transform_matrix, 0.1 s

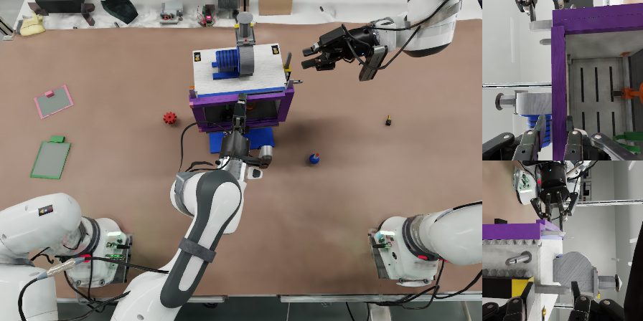R 459 -157 383, -22 96 -14, -4 13 99, 44. L 342 24 349, 99 -13 8, 8 1 -100, 24. Camera -51 23 935, 35 0 -94, 0 -100 -1
right matrix: -0.974 -0.044 -0.224 0.459 -0.228 0.134 0.964 -0.157 -0.012 0.990 -0.141 0.383; gripper: 0.044
left matrix: -0.126 0.083 0.989 0.342 -0.992 0.008 -0.127 0.024 -0.018 -0.997 0.081 0.349; gripper: 0.024

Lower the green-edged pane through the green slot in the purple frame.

left matrix: -0.126 0.032 0.992 0.342 -0.992 -0.005 -0.125 0.024 0.001 -0.999 0.032 0.345
